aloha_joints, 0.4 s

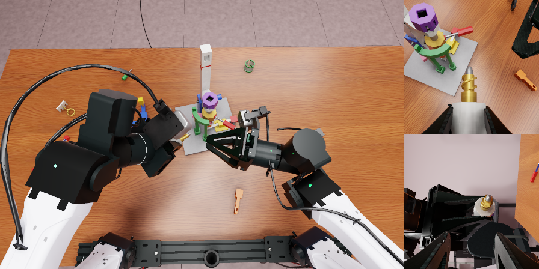R joints 27 62 34 28 -50 91, 233 7 313, 24 97 -1, -2 0 -100, 35. L joints -21 67 76 -63 23 28, 238 90 302, 36 -56 -75, -83 -56 1, 23. Camera 58 35 795, 37 -1 -93, -2 -100 1
[-0.359, 1.172, 1.318, -1.105, 0.402, 0.485, 0.26, 0.463, 1.091, 0.587, 0.489, -0.875, 1.592, 0.38]

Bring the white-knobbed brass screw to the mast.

[-0.379, 1.155, 1.350, -1.114, 0.447, 0.489, 0.00, 0.467, 1.089, 0.596, 0.494, -0.869, 1.598, 0.38]
